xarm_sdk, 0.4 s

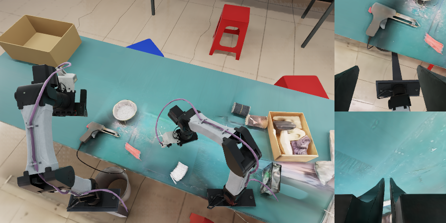R 263 -141 64, 2 -1 -100, 95 31 2, 8. L 274 351 305, 46 -1 -89, -2 -100 0, 87. Camera -135 -22 978, 53 0 -85, 0 -100 0
right.set_servo_cartesian([262.6, -141.2, 64.3, 178.9, 0.8, 108.2])
right.set_gripper_position(74)
left.set_servo_cartesian([274.2, 351.1, 305.4, 179.7, -27.5, -1.1])
left.set_gripper_position(850)

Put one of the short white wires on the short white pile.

right.set_servo_cartesian([307.6, -24.7, 52.5, 176.3, -0.1, 132.6])
right.set_gripper_position(64)
left.set_servo_cartesian([274.3, 351.1, 305.6, 179.7, -27.6, -1.2])
